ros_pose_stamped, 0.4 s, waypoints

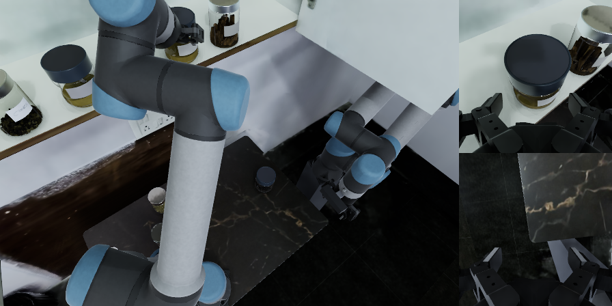R -134 -109 238, 1 1 -100, 97 -25 0, 85. L 352 127 784, 49 -51 -71, -71 -70 1, 85. Camera -127 409 1151, 39 -37 -84, -69 -72 0
right_pose: {position: {x: -0.1335, y: -0.1088, z: 0.2384}, orientation: {x: -0.790, y: -0.613, z: -0.006, w: 0.003}}
right_gripper: {position: 0.0850}
left_pose: {position: {x: 0.3518, y: 0.1270, z: 0.7836}, orientation: {x: 0.853, y: -0.355, z: 0.351, w: 0.150}}
left_gripper: {position: 0.0849}

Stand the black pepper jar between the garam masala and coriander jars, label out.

right_pose: {position: {x: -0.1334, y: -0.1087, z: 0.2386}, orientation: {x: -0.790, y: -0.613, z: -0.005, w: 0.003}}
left_pose: {position: {x: 0.3377, y: 0.1388, z: 0.7994}, orientation: {x: 0.829, y: -0.297, z: 0.446, w: 0.161}}
left_gripper: {position: 0.0850}
